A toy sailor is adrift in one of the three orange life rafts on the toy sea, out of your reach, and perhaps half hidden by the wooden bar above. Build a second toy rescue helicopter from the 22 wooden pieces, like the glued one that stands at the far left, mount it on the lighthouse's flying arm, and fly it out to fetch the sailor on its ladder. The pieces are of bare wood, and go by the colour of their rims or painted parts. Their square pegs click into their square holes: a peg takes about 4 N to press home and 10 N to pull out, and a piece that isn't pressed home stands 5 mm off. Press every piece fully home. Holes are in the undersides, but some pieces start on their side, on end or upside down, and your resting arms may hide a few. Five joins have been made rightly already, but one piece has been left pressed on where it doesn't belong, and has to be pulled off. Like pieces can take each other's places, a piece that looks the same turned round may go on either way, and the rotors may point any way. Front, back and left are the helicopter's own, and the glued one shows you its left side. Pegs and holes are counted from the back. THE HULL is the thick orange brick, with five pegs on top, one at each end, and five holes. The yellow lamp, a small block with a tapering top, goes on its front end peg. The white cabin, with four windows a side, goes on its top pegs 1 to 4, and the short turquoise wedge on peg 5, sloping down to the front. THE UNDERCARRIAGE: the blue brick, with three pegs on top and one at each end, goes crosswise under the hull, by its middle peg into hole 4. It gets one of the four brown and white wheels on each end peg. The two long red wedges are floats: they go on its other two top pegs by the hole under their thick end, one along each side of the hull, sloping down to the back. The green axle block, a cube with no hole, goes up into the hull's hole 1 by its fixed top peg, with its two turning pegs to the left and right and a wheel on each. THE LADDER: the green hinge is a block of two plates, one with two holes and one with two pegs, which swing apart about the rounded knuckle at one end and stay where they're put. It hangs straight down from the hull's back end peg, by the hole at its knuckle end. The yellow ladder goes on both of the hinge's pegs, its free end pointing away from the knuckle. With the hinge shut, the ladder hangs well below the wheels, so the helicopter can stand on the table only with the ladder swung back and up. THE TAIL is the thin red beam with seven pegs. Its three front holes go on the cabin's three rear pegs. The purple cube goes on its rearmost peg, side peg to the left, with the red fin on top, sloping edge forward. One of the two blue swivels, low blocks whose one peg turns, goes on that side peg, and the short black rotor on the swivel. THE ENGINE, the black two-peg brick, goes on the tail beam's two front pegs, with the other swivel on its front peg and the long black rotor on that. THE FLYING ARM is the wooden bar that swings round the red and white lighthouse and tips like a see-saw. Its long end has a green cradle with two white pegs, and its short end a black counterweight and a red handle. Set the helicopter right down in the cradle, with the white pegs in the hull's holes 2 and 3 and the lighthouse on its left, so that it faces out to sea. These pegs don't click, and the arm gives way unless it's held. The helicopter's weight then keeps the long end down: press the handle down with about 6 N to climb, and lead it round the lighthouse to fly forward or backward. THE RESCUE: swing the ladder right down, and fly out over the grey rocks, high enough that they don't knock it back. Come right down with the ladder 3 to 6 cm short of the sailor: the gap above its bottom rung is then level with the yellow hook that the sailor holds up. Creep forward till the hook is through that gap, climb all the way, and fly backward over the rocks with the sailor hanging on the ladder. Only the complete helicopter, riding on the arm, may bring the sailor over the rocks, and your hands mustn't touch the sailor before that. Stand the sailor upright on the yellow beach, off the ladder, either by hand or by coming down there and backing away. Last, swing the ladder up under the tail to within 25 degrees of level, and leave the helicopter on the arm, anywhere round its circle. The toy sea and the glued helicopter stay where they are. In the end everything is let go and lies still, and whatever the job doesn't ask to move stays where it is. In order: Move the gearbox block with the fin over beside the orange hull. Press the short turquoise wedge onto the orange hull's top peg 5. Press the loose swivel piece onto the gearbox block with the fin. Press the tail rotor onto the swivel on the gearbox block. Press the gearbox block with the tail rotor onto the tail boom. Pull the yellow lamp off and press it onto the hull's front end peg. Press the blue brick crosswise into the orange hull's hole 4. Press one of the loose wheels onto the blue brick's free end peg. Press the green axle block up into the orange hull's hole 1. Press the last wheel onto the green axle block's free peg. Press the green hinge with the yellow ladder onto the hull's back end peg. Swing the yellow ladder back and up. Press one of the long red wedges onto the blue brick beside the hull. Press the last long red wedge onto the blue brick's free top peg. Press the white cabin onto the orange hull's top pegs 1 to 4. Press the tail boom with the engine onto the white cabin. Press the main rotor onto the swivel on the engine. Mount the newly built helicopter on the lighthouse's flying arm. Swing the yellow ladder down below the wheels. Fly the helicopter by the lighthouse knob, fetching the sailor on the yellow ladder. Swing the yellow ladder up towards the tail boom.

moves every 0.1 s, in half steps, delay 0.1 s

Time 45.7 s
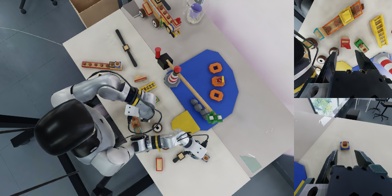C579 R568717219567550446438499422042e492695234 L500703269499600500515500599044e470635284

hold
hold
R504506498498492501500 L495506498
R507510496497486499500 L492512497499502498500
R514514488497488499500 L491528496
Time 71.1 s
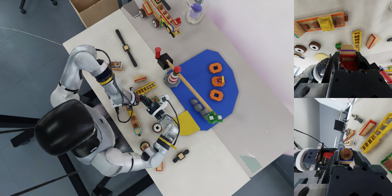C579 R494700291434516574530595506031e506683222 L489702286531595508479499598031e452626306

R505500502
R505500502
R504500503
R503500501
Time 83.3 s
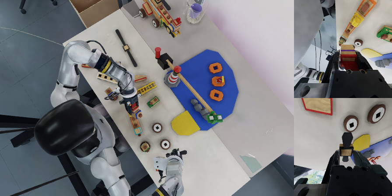C579 R531702228517593531489470595031e495643187 L486690269511574434567543560031e446628312

R414438599552500556490
R419436595549492555490
R429440580544484549490
R435444570539480545490
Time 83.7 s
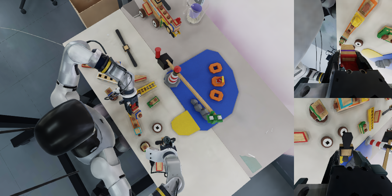C579 R519693243490583555501445583031e497642189 L486690269511574434567544560031e446628312

R444450557533478537490
R450454551530476532490
R457458547526474527490
R462462543523472522490
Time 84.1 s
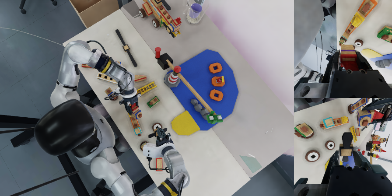C579 R510687251467570563501434575031e501641195 L486690269511574434567544560031e446628312

R464462539521474518490
R466464534517476516490
R462468536515476512490
R461474537515478510490
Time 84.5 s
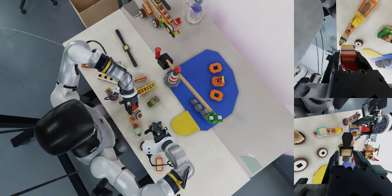C579 R505683256451562561496429570031e505640201 L486690269511574434567544560031e446628312

R459488538513486507490
R457500534509492504490
R469502523505496502490
R483498516e500508496
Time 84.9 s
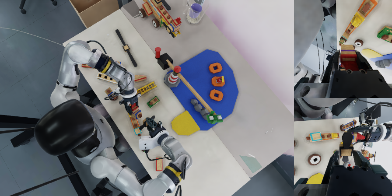C579 R499683260446559560494426567031e506640203 L486690269511574434567544560031e446628312

R494494510e501508497
R497488511504498500490
R496480514507498501490
R495484512507498501490
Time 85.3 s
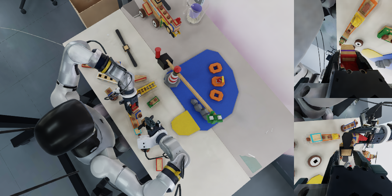C579 R498684261446559560493426567031e506641203 L486690269511574434567544560031e446628312

R495490507
R496494505
hold
hold
